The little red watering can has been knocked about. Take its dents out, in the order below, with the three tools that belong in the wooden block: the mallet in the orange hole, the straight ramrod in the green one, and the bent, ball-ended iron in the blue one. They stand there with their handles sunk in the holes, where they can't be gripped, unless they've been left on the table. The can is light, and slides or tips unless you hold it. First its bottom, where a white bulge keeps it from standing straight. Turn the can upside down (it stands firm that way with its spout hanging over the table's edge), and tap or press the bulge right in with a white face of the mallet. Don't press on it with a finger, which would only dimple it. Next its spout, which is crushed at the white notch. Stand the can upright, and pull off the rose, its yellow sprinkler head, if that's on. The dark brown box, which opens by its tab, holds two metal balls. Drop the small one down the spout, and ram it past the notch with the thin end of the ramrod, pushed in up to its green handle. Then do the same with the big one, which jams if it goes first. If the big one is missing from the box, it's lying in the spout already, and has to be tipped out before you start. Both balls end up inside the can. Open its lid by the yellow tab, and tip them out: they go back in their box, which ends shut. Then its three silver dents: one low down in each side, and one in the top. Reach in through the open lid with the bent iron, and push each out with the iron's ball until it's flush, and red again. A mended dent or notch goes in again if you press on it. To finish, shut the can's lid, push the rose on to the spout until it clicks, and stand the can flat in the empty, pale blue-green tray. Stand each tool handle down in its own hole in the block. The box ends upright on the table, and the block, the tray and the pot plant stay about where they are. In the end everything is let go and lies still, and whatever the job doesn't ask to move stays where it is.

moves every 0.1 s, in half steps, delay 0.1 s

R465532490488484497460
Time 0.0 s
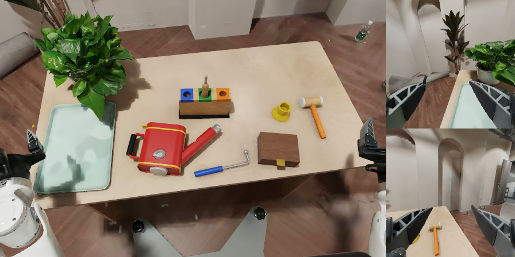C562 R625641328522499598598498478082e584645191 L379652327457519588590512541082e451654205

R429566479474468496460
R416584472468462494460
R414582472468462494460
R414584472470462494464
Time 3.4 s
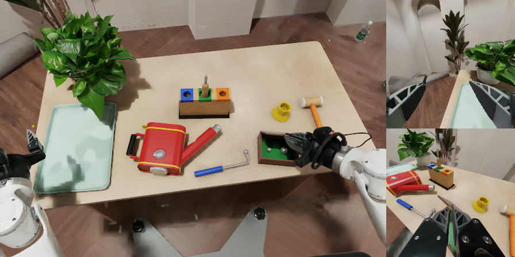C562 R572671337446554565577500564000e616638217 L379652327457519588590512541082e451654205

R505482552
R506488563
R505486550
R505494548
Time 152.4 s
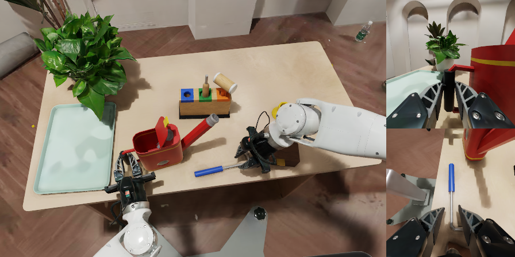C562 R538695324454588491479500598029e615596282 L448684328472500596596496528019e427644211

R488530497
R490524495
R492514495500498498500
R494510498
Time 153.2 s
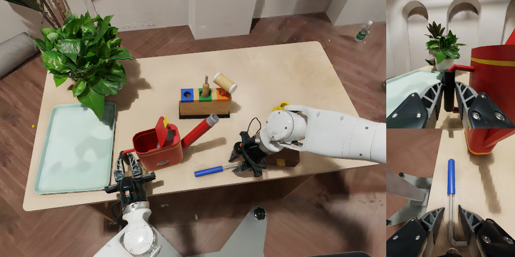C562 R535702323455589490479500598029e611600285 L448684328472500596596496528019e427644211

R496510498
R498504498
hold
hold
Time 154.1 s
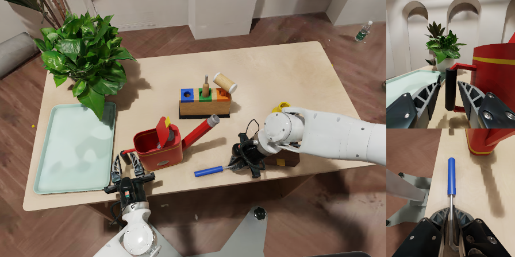C562 R534704323455589490479500598007e610601285 L448685328472499596596497528035e427644211

R500500500500500500495 L502498500
R500500500500500500495
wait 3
L517494449500502498500
L535490398
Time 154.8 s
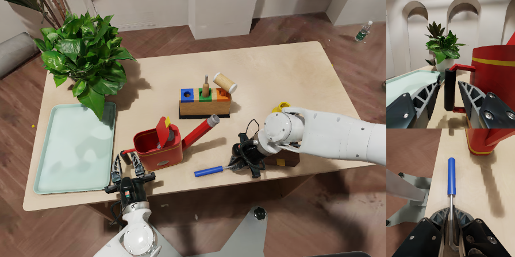C562 R534704323455589490479500598007e610600285 L449684327472499596596496528035e426643210

R500466500 L558456408499520488500
R500430500 L568414442499536478500
R502394504505506508495 L561382484502546472500
R506378502511512513495 L560378508498550470500e412386524
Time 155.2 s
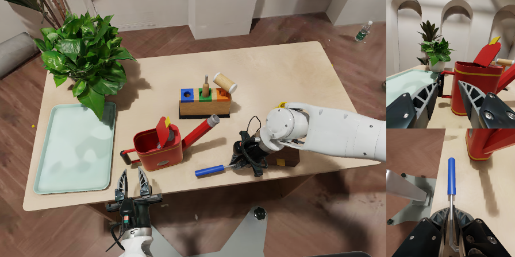C562 R534693322454588491480500598007e615596281 L461670311494503600598482507035e414627205

R510368501515520517495 L542374535498552472500e417370549
R506360502519522521495e574482409 L531378546496552470500
R501358510520524525495e564492406 L520386557494550472500
R495362514522528530495 L520394561492552473500
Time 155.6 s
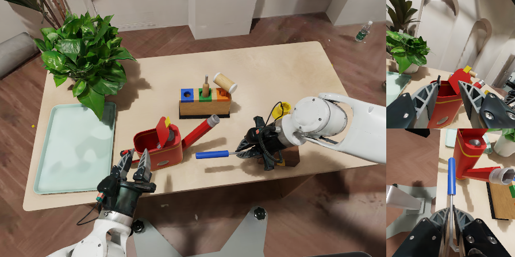C562 R535669322444582506493488599007e626591269 L468651318526506596590462478035e401605213

R482372529524532534495 L528402568488554473500e487406541
R469378544526532536495 L533406574486554473500e497482514
R448410565525532540495 L553418582486548475500
R433438580525532542495 L570438587483542479500
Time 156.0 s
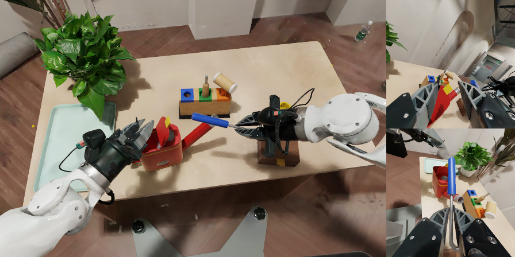C562 R529644331430562534521472594007e632590259 L476635330561509578567442454035e399595222

R420482585521528540495 L592450592485538479500e571700583
R412508590520522537495e447566579 L604456597487536481500e588658626
R443520548507510518495e463552550 L564472558493518485500
R478516507498502506495 L515488521
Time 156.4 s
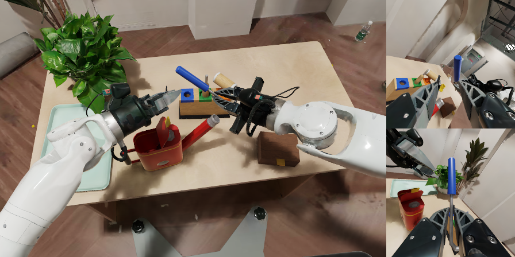C562 R515638349425535556546467582007e627597268 L493628346580508559546429447035e410625234

hold
hold
hold
R502498502
R502498502
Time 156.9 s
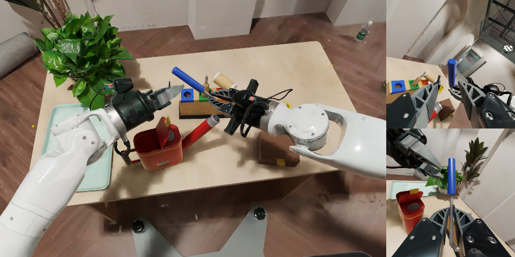C562 R513639349425534556547468582007e625599270 L494627348581507559545428447035e412627237

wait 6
L517496509500500502505
L531494518500500502505
L533494516
L517500509
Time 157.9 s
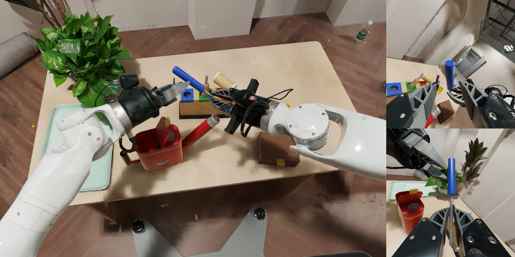C562 R513639349425534557547468582007e625599270 L498626350581507559545429447040e413628240

L513502509
L515502511
L515502509
L513502509
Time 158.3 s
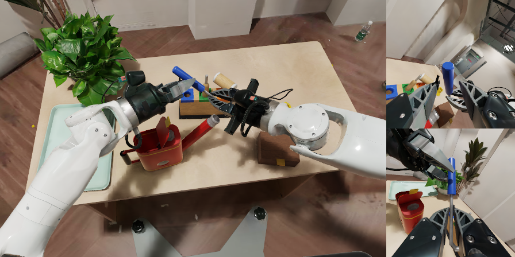C562 R513639349425534557547468582007e625599270 L501626352581507559545429446040e416630243

L511504509
L513502509
L511504509
L508502505
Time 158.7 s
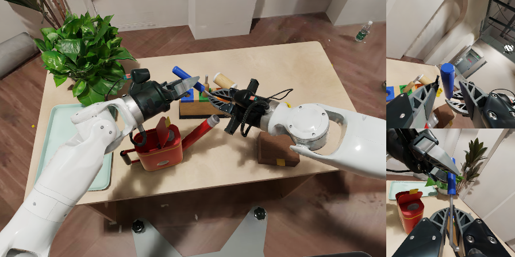C562 R513639349425534557547468582007e625599270 L503626354581507559545429446040e417631245

hold
hold
hold
hold
L500500500500502502460
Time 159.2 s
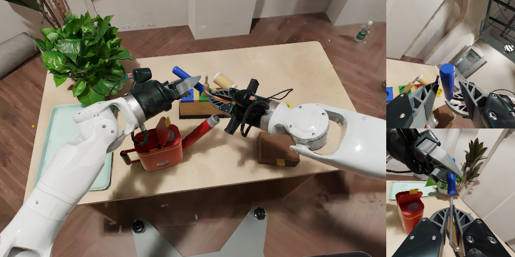C562 R513639349425534557547468582007e625599270 L504626354581507559545429447040e418631246

L500500500500502502460
L500500500502500500475
L500500500500500500483
L500500500500500500483
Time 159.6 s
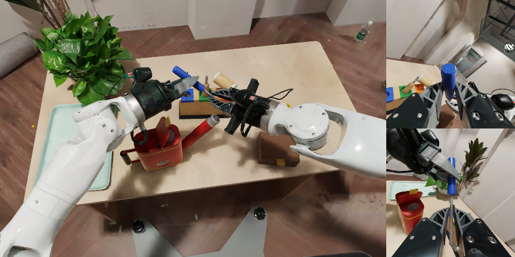C562 R513639349425534557547468582007e625599270 L504626354581508558545429446018e418631246

L500500500500500500483
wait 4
R498500500500500500525
R498500500500500500525
R500500500500500500518
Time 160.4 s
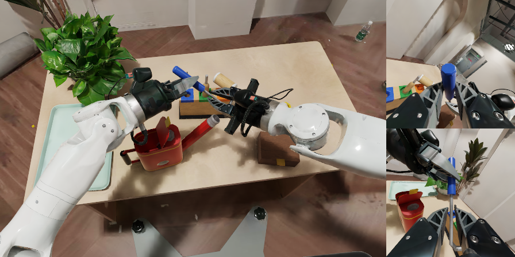C562 R513639349425534557547468582020e625599270 L504627354581508558546429446018e418631246

hold
hold
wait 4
R538486470498498498500
R578470441
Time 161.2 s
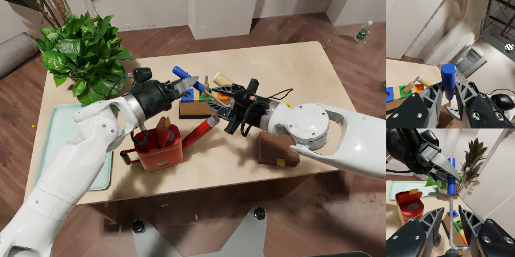C562 R514639348425534556547468583030e626599269 L504627354581508558546429446018e417631245

R558496470489482483500 L483514449495506510490
R516530503480464469500 L465526399493514520490
R496532524480458467500 L441526386496520530490
R493532522478456468500 L435516387500522536490
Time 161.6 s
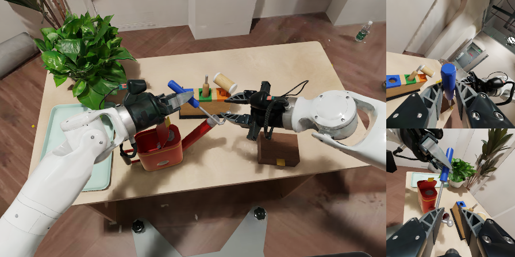C562 R522642341422552536525473593030e628594266 L499630341584517552548431445018e410624237

R493536520476456470500 L418504404509526541490
R493538518476456472500e422502587 L408494414515532543490e456376443
R491544515478454472500e406506588 L398484443521532542490e473392460
R487552513476454474500 L400474463528532538490
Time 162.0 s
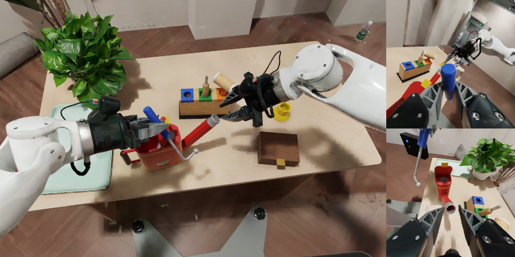C562 R522651343430572499488490599030e616593282 L483630321586538535551451429018e399603225

R489532509485474485500 L410472496534530532490
R489508509498494496500 L423472517538532531490
L458482553543532523490
L485490581545530517490
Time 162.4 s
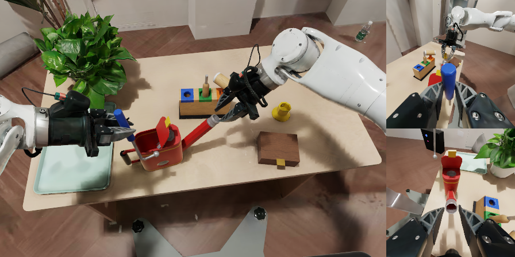C562 R521656344438577482472500596030e603594291 L466627320582552525538483409018e399597226

L505494552526518506490
L503494518506504500490
hold
hold
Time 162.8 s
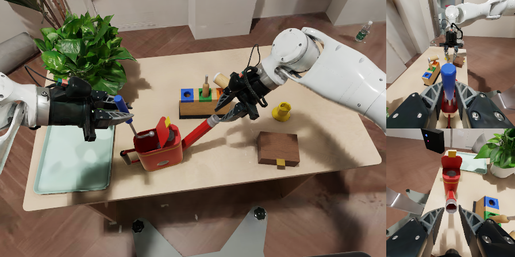C562 R521656345438577482472500596030e603594291 L466626329582552524529499404018e402607236

hold
hold
R500500500500500500522 L498514500
R500500500500500500522 L496528500502500498490
R492516497498500502512 L496554498
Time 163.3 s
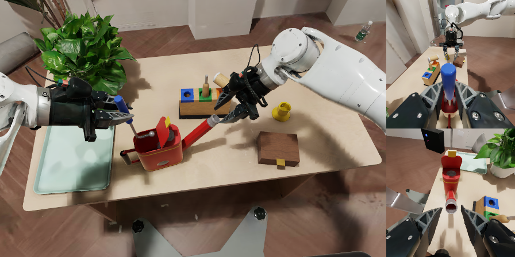C562 R521656345438577482472500596045e603594291 L466627329582552524528500404018e402608236

R482532495 L496570498
R479540491498500504500 L500576498
R479538491 L506576500
R484528493 L506556500
